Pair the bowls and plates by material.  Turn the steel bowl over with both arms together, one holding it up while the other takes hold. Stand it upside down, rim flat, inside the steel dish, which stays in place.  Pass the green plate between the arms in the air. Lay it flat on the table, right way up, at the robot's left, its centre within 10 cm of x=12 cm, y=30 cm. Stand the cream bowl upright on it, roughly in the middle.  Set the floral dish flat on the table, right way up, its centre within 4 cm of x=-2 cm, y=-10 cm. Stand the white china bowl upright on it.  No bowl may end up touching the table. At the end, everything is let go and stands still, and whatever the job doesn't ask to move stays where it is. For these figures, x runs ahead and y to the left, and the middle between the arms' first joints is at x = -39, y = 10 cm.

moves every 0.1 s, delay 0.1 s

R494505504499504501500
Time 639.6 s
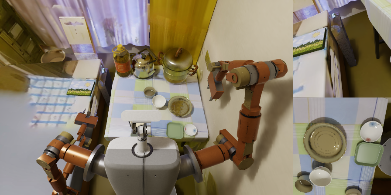C557 R598727394501600505498505400084e589597330 L374796403500538592594532487084e359782253

R488509508499507502500 L502502499
R476520516497514504493 L502502499
R465528523496521506493
R457535528495526507492
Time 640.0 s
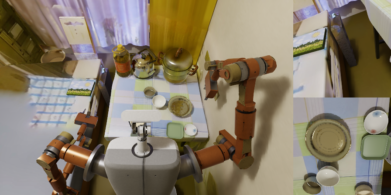C557 R592734399497600502481502402078e585601338 L374796403500538592594532487084e359782253

R454539531494528508494
R453540531494528508492
R453540531494528508494
R452540531494527508492
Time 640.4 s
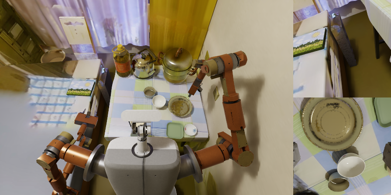C557 R572750413486599498443490419066e577615358 L374796403500538592594532487084e359782253

R453539531494528508493
R453539531494528508492
R453540532494528508494
R453540532494528508492
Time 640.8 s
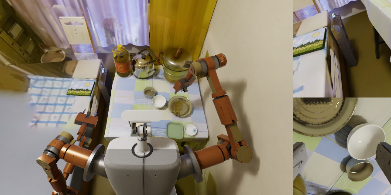C557 R552767427473596499416476451054e569632373 L374796403500538592594532487084e359782253

R453539531494528508493
R452539531494528508492
R452540532494528508494
R456537529495525508493
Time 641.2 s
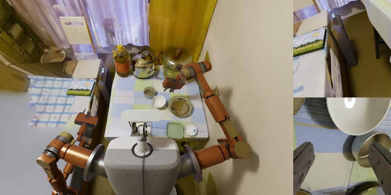C557 R532784442462592505408462493042e562652383 L374796403500538592594532487084e359782253

R460533526495523507494
R473523519496516505500
R482514511498509503500
R492505505499505501500
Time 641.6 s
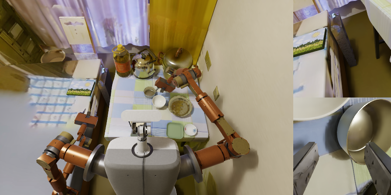C557 R518797451456589511414455522036e556668387 L374796403500538592594532487084e359782253

R498500502
R500498501
R500497501
R500497501
R500497501
R500497501
R500498501
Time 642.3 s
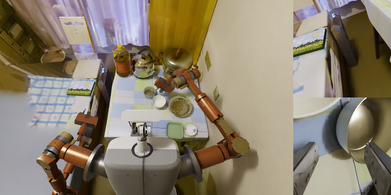C557 R517798452456589512415454525036e556670387 L374796403500538592594532487084e359782253

hold
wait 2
R495507502
R489514504
R484526504500499500492
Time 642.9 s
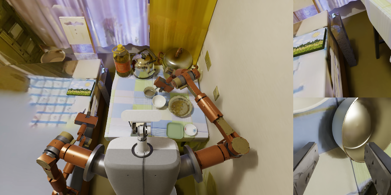C557 R515798454456589513415454525036e555672387 L374796403500538592594532487084e359782253

R481534505500499500492
R485531503500500500494
R489524501
R495512501500500500475
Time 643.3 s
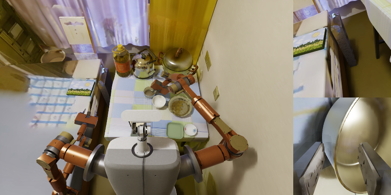C557 R508810455455589513415454525025e552684388 L374796403500538592594532487084e359782253

R498504500500500500475
R500500500500500499494
hold
Re505500502
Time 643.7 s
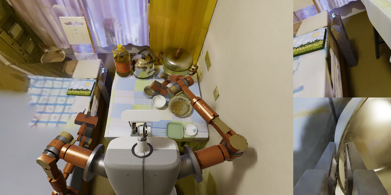C557 R508812455456589513415454525004e551687388 L374796403500538592594532487084e359782253

Re506500503
hold
hold
hold
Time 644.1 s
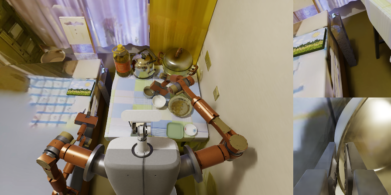C557 R507813455456589512414455524004e552686388 L374796403500538592594532487084e359782254

hold
R500493500 L507499503500502500500
R500486500 L515498505499504499500
R505475497509499499497 L531495510499510498500
R509468493517498497497 L545492514498514497500
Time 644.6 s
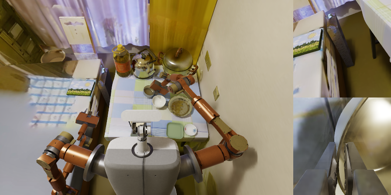C557 R508807455457589517413454521004e554679388 L381796405507540591593530480084e354783259

R512468489523499496497 L555488515498516496500
R515473487529498495497 L561484515498518496500
R516475486529498495497 L562481514498519496500e465500560
R517478487527499496497 L562478512498519496500e470498565
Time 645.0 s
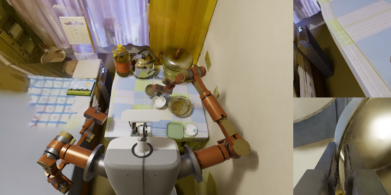C557 R513798450462581545410457503004e564664388 L403791410529542586588524458084e344784275

R517478487529499496497 L562480513498518496500
R517480484531498495497e516523508 L562482515498518496500
R516481482531497495497e494525505 L562483516498519496500
R515481482531497494497 L562482517498519496500
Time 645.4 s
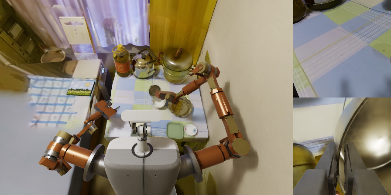C557 R522786444467552579407470481004e582674393 L434783415557542570572515432084e337782308

R517482481530497494497 L562482517498518496500
R516482481530497494497 L563481516498518495500
R514485483528497495497 L562481516498519495495
R512487483525497495497 L562481517499519496495
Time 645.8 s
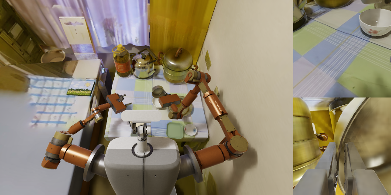C557 R528779437467520592406488469004e575686394 L457777420575540552554508416082e339776334

R509491488517498496497 L562481517499518496500
R505495492510499498497 L563480516498518495500
R502497497505500499497 L556481515498516495500
L551483513498515496500
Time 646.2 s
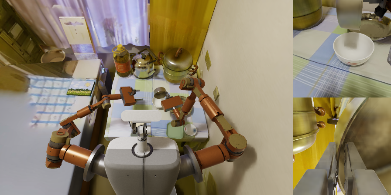C557 R532775433466501594406500466004e570697394 L483770426589536529529504405079e348764361

L536488509498510497500
L523491506498506498500
L511496502499503499500
L502498501
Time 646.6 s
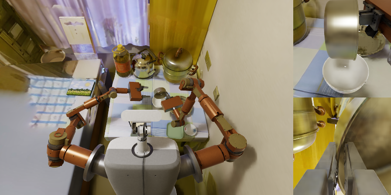C557 R532776433466501594406500466004e570697394 L497767429593534515516500401079e359757373

hold
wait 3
L508505501499501500500
L515509503498502500500
L526512504498501499488
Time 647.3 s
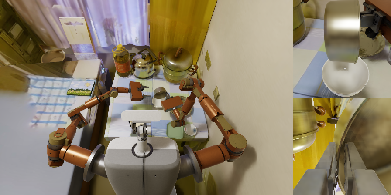C557 R532776433466501594406500466004e570697394 L499767429593533514515499401079e362757373

L534514504498501499488
L530511502499501500490
L522507502500501500493
L511503501500500500480
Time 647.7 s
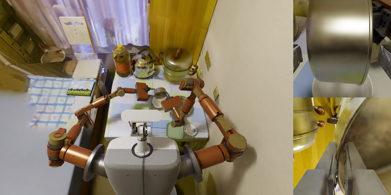C557 R532776433466501594406500466004e570697394 L511773430593534512514497401061e373759375

L504501500500500500481
L501501501500500500495
hold
hold
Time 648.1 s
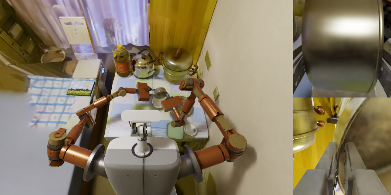C557 R531775433466500594406500466004e570697394 L512774431593534512514497401046e375759375

hold
R500500500500500500517 L500500499500500500506
R500500499500500500517
R503500493500500500511
R505500487
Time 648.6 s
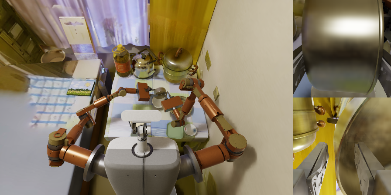C557 R532775433466500594406500466020e570698394 L512774431593534512514497401046e375759375

R513499477500500500505
R521498470500500500505
R536491484 L504502499503501501500
R547483500 L509503498507502503500
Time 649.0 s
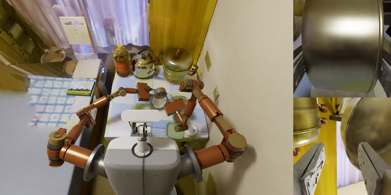C557 R538774423465500594406500465025e572699394 L513774431593534512514497401046e376759375

R556477509500500500505 L519506496514504507500
R557477511500500500505 L527509494521506509500
R553479511 L534510491526507511500
R547481510 L538511491528508513500
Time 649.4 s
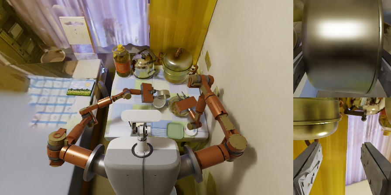C557 R563765426465500594406501465030e585690396 L523778428590542516505528404046e384757377

R532487507 L539512490529508513500
R520491504 L539511490529508513500
R509496502 L539512490528508513500
R502499501 L539511490528509513500
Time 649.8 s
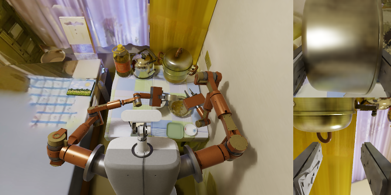C557 R573760428465500594406501465030e593685397 L539784424583550526485564425046e399755377

L539512490529509513500
L539513491529508513500
L536519490526507512500
L533523490524507511500
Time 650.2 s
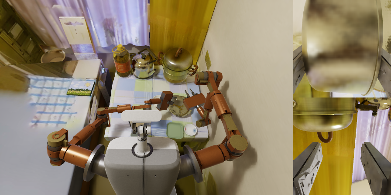C557 R573760428465500594406501465030e593685397 L553789421578551536466583455046e413755374

L522524493516505507500
L513524495508503503500
L505520498503501501500
Re493500500 L501515499
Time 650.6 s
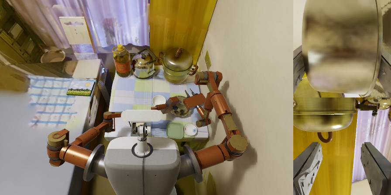C557 R573760428465500594406501465030e593685397 L561799419576550542457587476046e424757367

Re493501500 L500508499500500500514e500498502
L500502499e499495505
L500502501499500503500
L499506501497500506500
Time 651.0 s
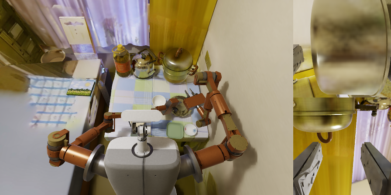C557 R573760428465500594406500465030e592685397 L561802418575551542456586475060e425755368

L499506500496500508506
L499506500495500509506
L499506499495500509509
L499506500495500509508
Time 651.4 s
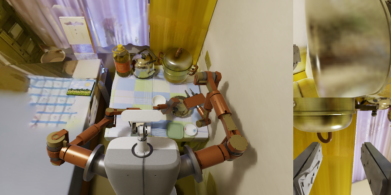C557 R573760428465500594406500465030e591685397 L560805418568563538445578469071e429747372

L497505498495500509508e514474509
Re493500500 L496503498495500509506e513475508
Re493501500 L494500498496500507500
L494499496496500506500
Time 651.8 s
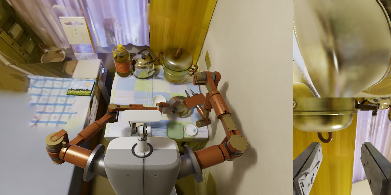C557 R573760428465500594406500465030e591685397 L559807417560573533436569465078e434740374

L496500498498500504500
hold
hold
hold
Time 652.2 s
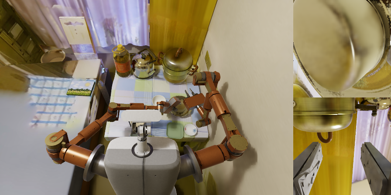C557 R573760428465500594406500465030e590685397 L557808416556577531433564462078e435737375

hold
L499492500
L497485498
L494470496500500500493
L490459496499499500493
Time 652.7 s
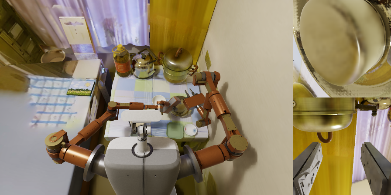C557 R573760428465500594406500465030e590685397 L557803415556577531433564462076e434735377

L491465501495493498494
L492477503491487496500
L493486504487481495500
L493491506483477494500
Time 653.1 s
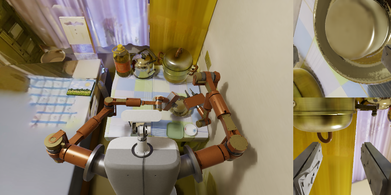C557 R573760428465500594406500465030e590685397 L553790415555577531442562447068e430731381

L493493507482476493494
Re494501500 L493493507482475493494
Re493501500 L493492507481475493495
L493492506481475493500
